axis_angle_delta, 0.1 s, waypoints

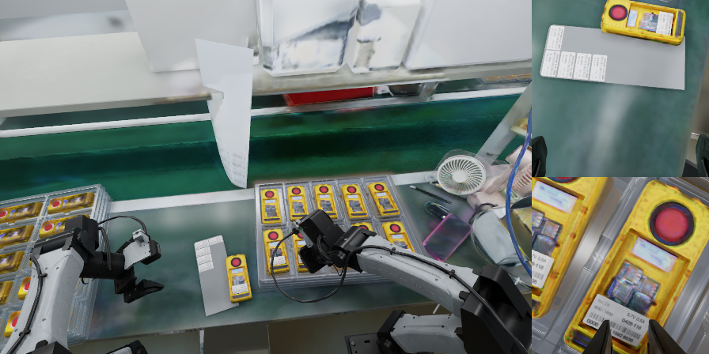R 239 -142 93, 40 20 -90, 47 -88 1, 23. L 205 267 167, 19 -58 -79, -95 -32 1, 94. Camera -104 -10 847, 65 -4 -76, -9 -100 -3

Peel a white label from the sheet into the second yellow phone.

right position: 0.1 0.6 -0.4; rotation: 0.54 0.20 0.82 1.3; gripper: 2.3
left position: 0.0 0.0 0.0; rotation: 0.38 -0.83 0.40 0.1; gripper: 9.5
